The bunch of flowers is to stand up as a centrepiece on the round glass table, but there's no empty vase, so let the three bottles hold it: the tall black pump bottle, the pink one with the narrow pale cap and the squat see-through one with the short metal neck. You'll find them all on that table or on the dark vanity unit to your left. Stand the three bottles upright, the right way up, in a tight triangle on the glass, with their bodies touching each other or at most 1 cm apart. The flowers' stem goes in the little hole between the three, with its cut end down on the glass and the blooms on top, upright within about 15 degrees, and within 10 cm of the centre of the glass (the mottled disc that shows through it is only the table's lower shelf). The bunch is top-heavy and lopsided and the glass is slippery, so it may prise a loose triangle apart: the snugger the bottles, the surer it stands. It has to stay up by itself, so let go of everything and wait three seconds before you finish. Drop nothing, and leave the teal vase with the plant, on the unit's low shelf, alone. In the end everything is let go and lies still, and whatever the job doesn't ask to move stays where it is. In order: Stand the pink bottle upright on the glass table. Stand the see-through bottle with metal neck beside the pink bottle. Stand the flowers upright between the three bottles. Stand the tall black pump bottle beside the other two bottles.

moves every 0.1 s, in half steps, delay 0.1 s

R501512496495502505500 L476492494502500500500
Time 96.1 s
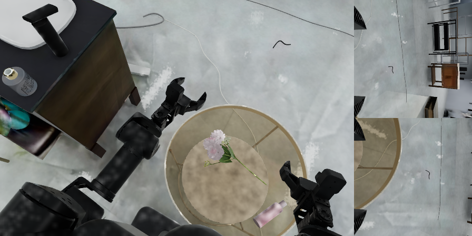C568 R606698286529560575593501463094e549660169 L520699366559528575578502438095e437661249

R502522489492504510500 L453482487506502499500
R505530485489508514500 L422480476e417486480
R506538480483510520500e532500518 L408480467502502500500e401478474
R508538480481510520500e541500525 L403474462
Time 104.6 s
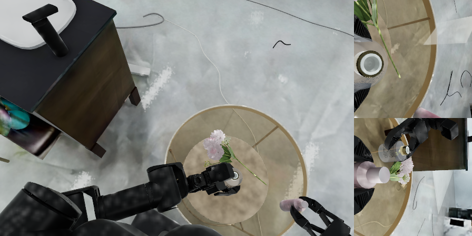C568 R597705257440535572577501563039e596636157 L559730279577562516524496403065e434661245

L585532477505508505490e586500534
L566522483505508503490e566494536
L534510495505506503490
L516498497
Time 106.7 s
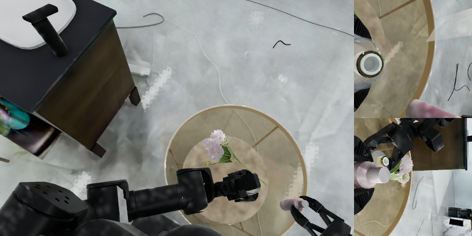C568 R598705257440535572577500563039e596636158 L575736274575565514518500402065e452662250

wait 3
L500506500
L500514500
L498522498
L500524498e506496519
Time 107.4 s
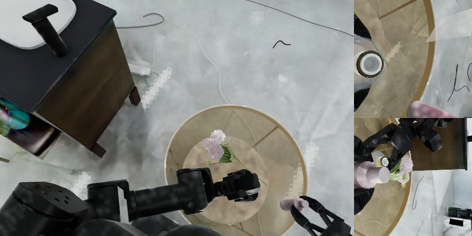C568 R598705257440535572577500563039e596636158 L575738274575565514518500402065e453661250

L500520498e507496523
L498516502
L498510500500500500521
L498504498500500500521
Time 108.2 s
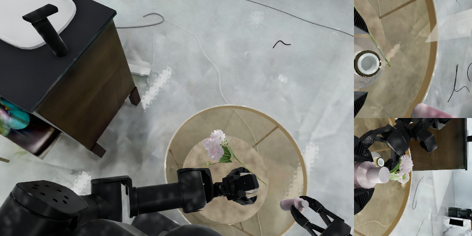C568 R598705257440535572577500563039e596636158 L575740274575564514518501402085e453661253

L495506497
L495506497
L495506497
L495506497
L479490496
L464474495
L441454489e422498517
L429436481e406492518
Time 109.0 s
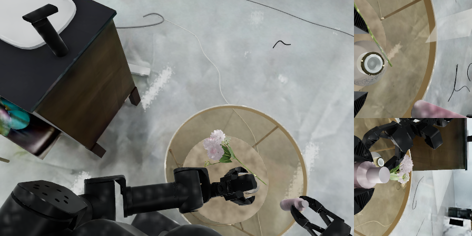C568 R598705257440535572577500563039e596636158 L571736274575564515518501402086e447661254

R472496501500494502490 L419428483498500500500
R444494503499488504490 L416424488496500501500
R413494503497484507490 L407432506497494505500
R397492504498482509490 L407436514497490505500
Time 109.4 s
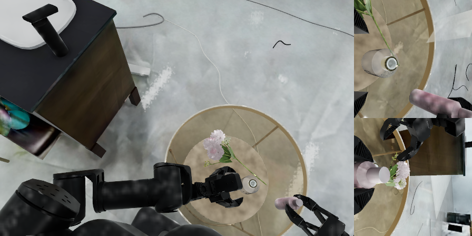C568 R590704258436533569574502567039e595636157 L555720272574565515519500402086e428658256

R378488512498478509490 L405456527497482507500
R372488521498478509490 L404472541498476509500
R376492544501480504490 L421486536498478509500
R386498563504484499490 L437492531498482511500
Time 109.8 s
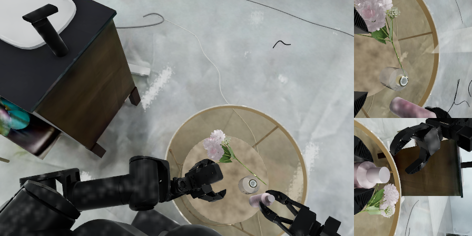C568 R566702262425531559563507577039e594638159 L537711279569568523532500405086e414654254

R406518581505486495490 L464500513497490507500
R421542589504486491490e453560584 L487504505
R462566568502490491490e452552589 L493508497
R494582544501496494490 L496506499
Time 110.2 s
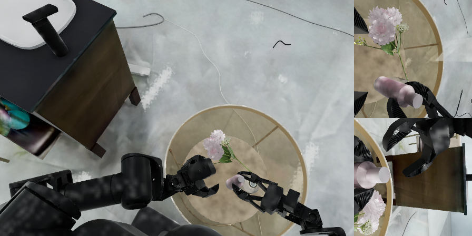C568 R548708278421533551555501584039e587648171 L532710282566570527538500408086e411653252

R517576513 L496506499
R520554496 L494506499
R515530493 L494506499
R504512497 L495506497
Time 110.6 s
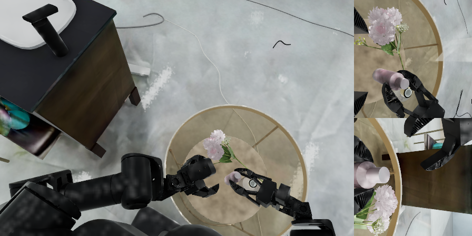C568 R551720281421535551554500584039e581652183 L532710282566570527538500408086e411653252

L495508497
L495508497
L495508497
L495506497
L495506497
L495506497
L495506497
L495506497
L495504497
L496504499
L498504498
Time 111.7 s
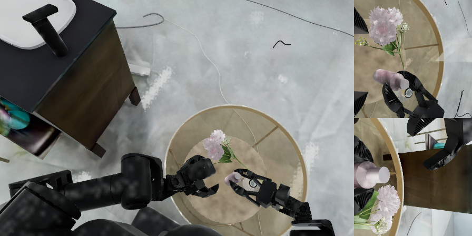C568 R551721280421535551554500584039e581653184 L531710282565571527538500408086e411652252

L498504498
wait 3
R504504501 L480496524500494500500
R508508500 L464490548498486500500
R515514501 L444480578498478500500
R518516500 L432476593496474503500
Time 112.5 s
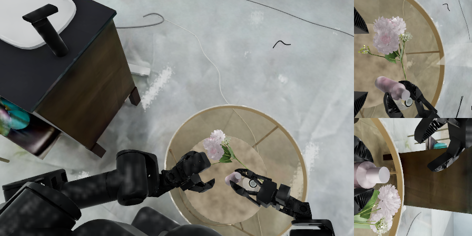C568 R551722281421535550554500584039e581653186 L526709288564571530544498410086e408651251

R520514498 L422472603497470505500
R522512496 L422466603497468505500
R518508499 L421462599497468505500
R514506499 L423458596497468505500
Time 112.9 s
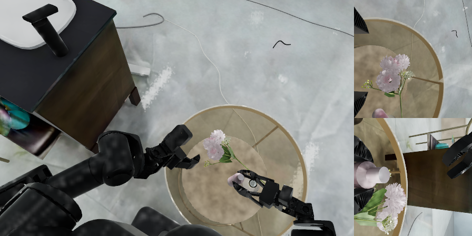C568 R555724280421535550553500585039e580653190 L511704307554574540562497422086e405649250

R508502500500500500521 L418454593495466507500
R504502501500500500521 L418450593497466507500e537522501
R502500502500502500519 L421444595499464506500
R504502497498502500509 L416444590497464507500
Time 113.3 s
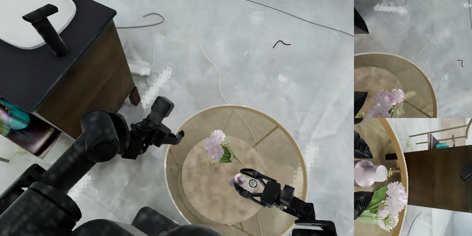C568 R555724280421535550553499585054e580653191 L494696324539579547579498438086e410652250

R527490482 L417438585499464504500e538512537
R551476468 L414436584501462504500e520498549
R567460458504494489500 L409440579501464506500
R567450454510486480500 L410436572501464506500
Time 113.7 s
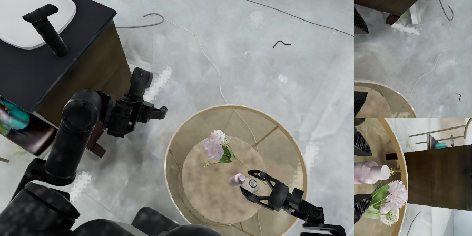C568 R562720276421535550553498585059e584651187 L477684340522581554592502461086e416654256

R549458470517476470500 L409432567503464506500e442456550
R526474485519470464500 L408432561503462504500e423442545
R511480502522466465500 L406434549503464506500
R507484507524466465500 L405434545505464505500
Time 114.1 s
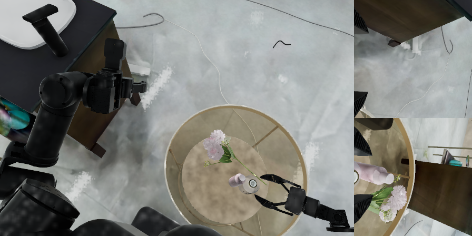C568 R570713271421547540533477592059e592645182 L458670353504581558599505487086e407645266

R502492512524466467500 L402428543507464503500e403398523
R501494514524466467500 L403428537507464505500e410390518
R500496518524466469500 L405428533507464505500
R498494521524464469500 L404428529509464502500
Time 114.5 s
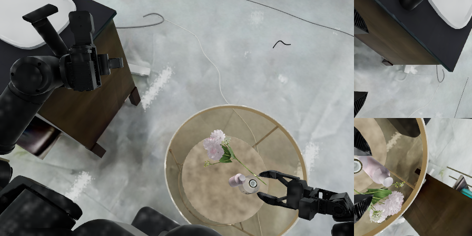C568 R570711273426560529500456590059e595642190 L438655362486578561599506514086e390627270

R496498523523464471500 L402424529510464500500
R494498524523462473500 L401426525510464500500e456408496
R495500525521462473500 L403426525510464500500e464414495
R497498527521462473500 L407430522510466500500
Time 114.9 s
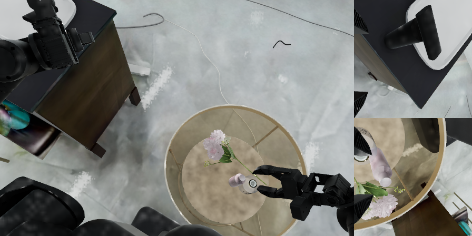C568 R568711277433572520465446576059e596639200 L419639368471574560592503540086e381610270

R496500529521460473500 L423444515508472500500
R496500529522458475500 L441456509506478501500
R494500530522456477493 L468478504502490502500
R496500529520456478493 L490494502
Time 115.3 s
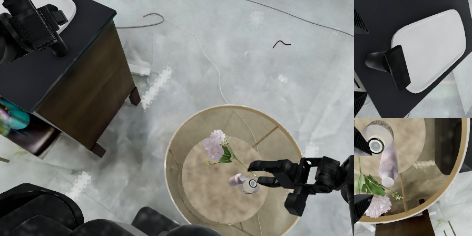C568 R567712282443581513434445551059e596635211 L405629371460571558583500556086e378599269

R494500532518456478492e505460548
R494502532518456478495e509456545
R501508526517452474494
R499510525516450477495 Le495484497
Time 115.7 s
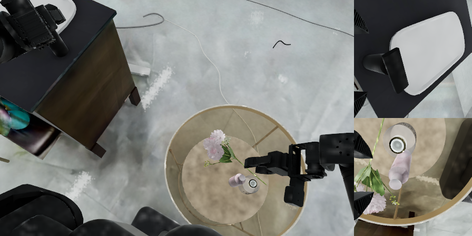C568 R565713288453588507414453519051e596627221 L404629371460571558583501556086e377598269

R495508527517452480494 Le495480497
R499510525517452480495
R500512520515450481494
R498510521513450481495e493462536
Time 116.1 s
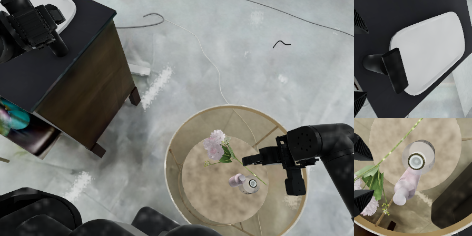C568 R565715293465594503408466481044e595621229 L404629371460571558583501556086e377596268

R500512520511450482495e490464534
R510514518512448479500
R505516515511450482500
R501514514509452484500 Le497484496
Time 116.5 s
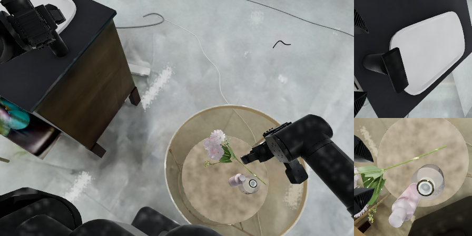C568 R565718297477597501418482446040e593616235 L404629371460571558583501556086e377596268

R500510512506460487500 Le497482496
R502508508504470489500
R503504506503484495500
hold
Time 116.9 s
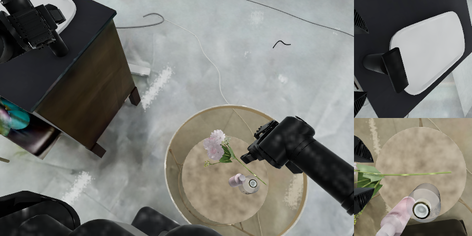C568 R565720300486599501433491426039e591613238 L404629371460571558583501556086e377594268

hold
hold
hold
hold
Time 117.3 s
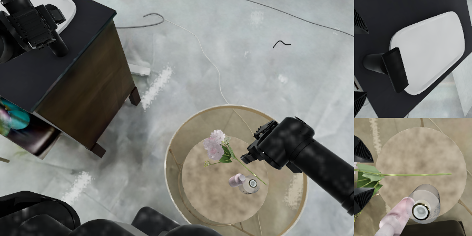C568 R565720300486599501434491425039e590613238 L404629371460571558583501556086e377594268

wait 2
R496524501 L494514513500498500500
R494548501 L489530527500496500500
R487574494498498500500 L476550535
R487586494 L469558541
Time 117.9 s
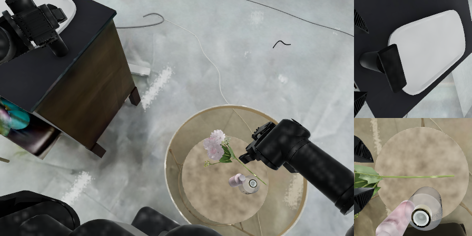C568 R565726301486599502435492425039e587616239 L403632375460571558582500557086e377593270

R487582494 L466554537
R489572494498500500500 L469546530
R493554495498500500483 L476536523500496500478
R495542493498500498483 L481528518500496500478
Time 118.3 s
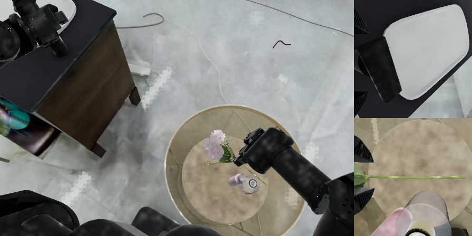C568 R563740301485599501436491424037e577625240 L398642382459571558582500558084e379592273

R497522496500500498465 L489516508498500502460
R497510496500500500473 L492506502498500502460
R500504498500500500484 L496502499500500500460
R500502498500500500492 L498502498500500500460
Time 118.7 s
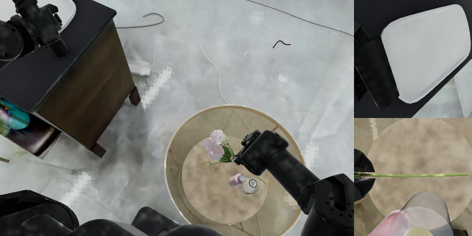C568 R562744301486599501436492424009e573627240 L396644384459571557581500558048e380592275

R497502496500500500493 L498502498500500500460
R497504496500500500493 L498502498500500500460
R498502498
R500502498
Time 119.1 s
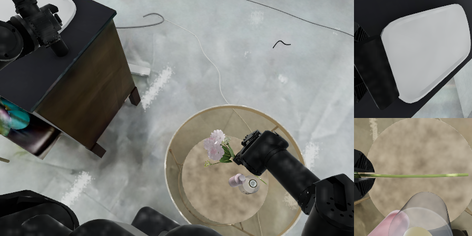C568 R562744300486599501436492424008e574627240 L396644384459571558581500558048e379592275

R500478500 L496474499
R503452504 L494448501
R515422513508500509493 L535446493500506502490
R523408514516498517493 L576462481498516502490
R540408494524502528493 L612496470496526501490
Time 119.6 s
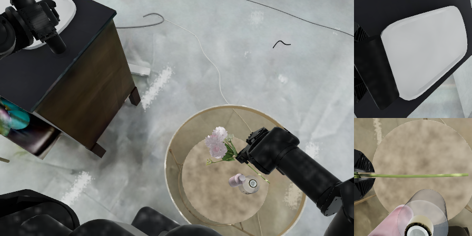C568 R565733301482598503436491424008e585621236 L400638382460572557583502555048e379592275

R533410481532502539493 L618512469498526500490
R535422459532504541493 L621532462496528503490
R525428452534506540493 L618540459496528503490
R520436437534508540493e556498349 L614542457496528501490
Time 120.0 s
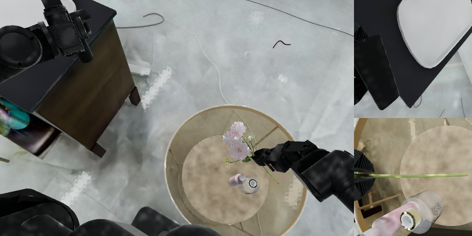C568 R573716296458587525437492423008e608614213 L424642375471573562592504538048e381591277

R523438428534510540493 L614544457496528501490
R521440420534510538493 L612546458498526500490
R522440416535510534493 L614548455498526500490
R522442412534510530493 L611550452498526500490
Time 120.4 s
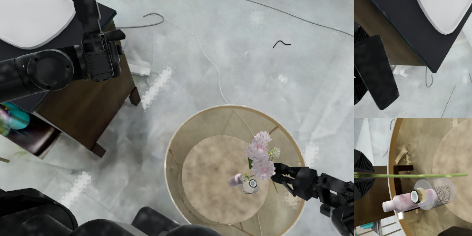C568 R578701282439562549434494425008e616612185 L448651366484574565598504520048e385590284

R520442413532512528493 L611550452498526498490
R518448417529512525493 L609552450498526498490
R517454419527512523493 L608550448498526498490
R512464435520510519493 L608552446498526498490
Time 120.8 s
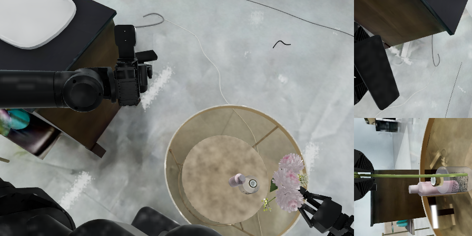C568 R582688266434534567429499430008e616609168 L471661357497575566600503502048e394590294

R510476447514508511493 L608550446500526498490e575496559
R505486473507504507493 L605552445500524498490e585498559
R502502489 L603546445502524498490
L603548445502524498490
